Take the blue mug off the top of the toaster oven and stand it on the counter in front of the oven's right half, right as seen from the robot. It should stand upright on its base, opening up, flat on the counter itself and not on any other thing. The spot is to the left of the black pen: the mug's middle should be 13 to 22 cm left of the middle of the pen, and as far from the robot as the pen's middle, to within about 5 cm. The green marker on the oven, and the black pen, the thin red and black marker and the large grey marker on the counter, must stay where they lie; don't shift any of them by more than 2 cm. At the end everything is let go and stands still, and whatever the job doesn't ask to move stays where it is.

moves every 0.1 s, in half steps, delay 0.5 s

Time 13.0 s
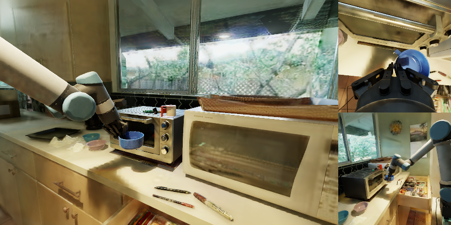C509 R450562418529589535592484465010

R504530488
R502516493
R500510494
R500506496
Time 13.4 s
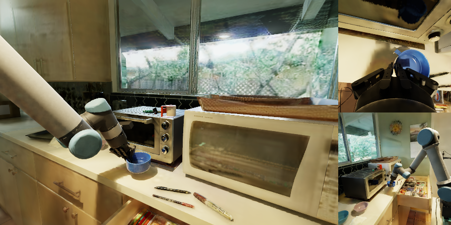C509 R458584413529589535592484465010

R499504496
hold
hold
hold
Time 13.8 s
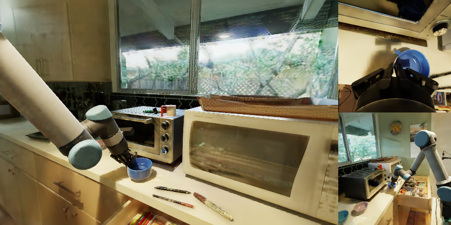C509 R459589412529589535592484465010

hold
hold
hold
R501500502
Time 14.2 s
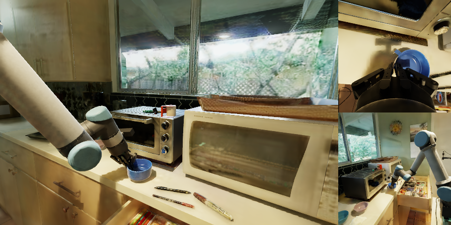C509 R459590411529589535592484465010

R501502502
R501504502
R501506502
R501508502
R500508500
R500508500
R500510500
R500510500
R500510500
R500508500
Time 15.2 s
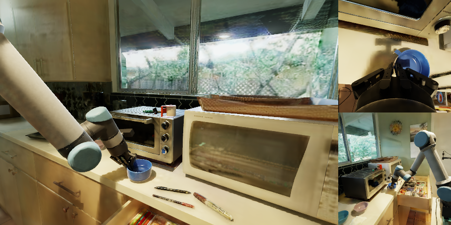C509 R458591411529589535592484465010

R500506500
R500504500
hold
hold
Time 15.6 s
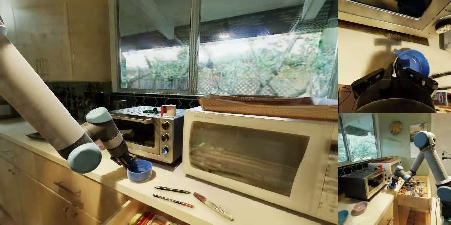C509 R459591411529589535592484465010

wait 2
R500502500497500499520
R500502500497500499520
R500502500497500499520
R500502500500500500520
R500500500500498500515
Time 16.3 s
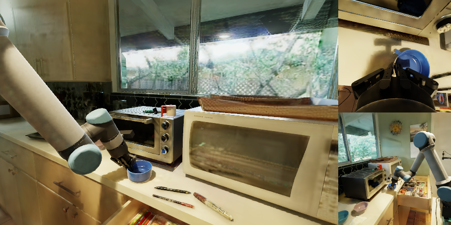C509 R459592411529589535592484465010

hold
hold
hold
hold
